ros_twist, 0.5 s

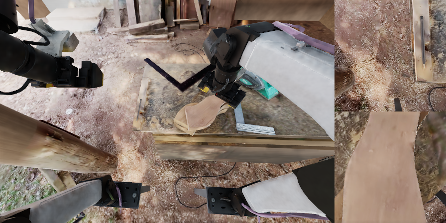R 337 -162 179, 22 -21 -95, -64 -77 2, 93. L 274 270 309, 48 -1 -88, 1 -100 2, 94. Camera 40 9 545, 52 5 -85, 5 -100 -3

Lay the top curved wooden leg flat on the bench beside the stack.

right_twist: {linear: {x: 0.004, y: 0.017, z: -0.002}, angular: {x: -0.02, y: -0.01, z: -0.10}}
right_gripper: {position: 0.094}
left_twist: {linear: {x: 0.000, y: 0.000, z: 0.000}, angular: {x: 0.00, y: 0.00, z: 0.00}}
left_gripper: {position: 0.094}
